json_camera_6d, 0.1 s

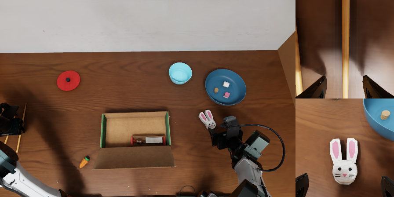R 308 127 845, -25 -47 85, 96 -26 13, 80. L -590 151 887, 0 40 92, 100 -8 4, 40. Camera 896, 1 -41 -91
{"right": {"position": [0.308, 0.127, 0.845], "rotation": [-0.162, -0.840, -0.518, 0.955, -0.265, 0.131], "gripper": 0.080}, "left": {"position": [-0.590, 0.151, 0.887], "rotation": [-0.086, -0.913, 0.399, 0.996, -0.077, 0.038], "gripper": 0.040}}

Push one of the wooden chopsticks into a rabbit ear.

{"right": {"position": [0.309, 0.127, 0.845], "rotation": [-0.161, -0.840, -0.519, 0.956, -0.263, 0.129], "gripper": 0.080}, "left": {"position": [-0.589, 0.155, 0.891], "rotation": [-0.087, -0.908, 0.411, 0.996, -0.082, 0.029], "gripper": 0.040}}
